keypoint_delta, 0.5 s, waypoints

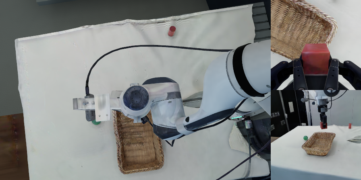R 7 1020 91, 0 100 0, -57 0 82, 51. Camera 1161, 1 99 16, 100 -1 0

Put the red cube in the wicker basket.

R512538404477500533523500467
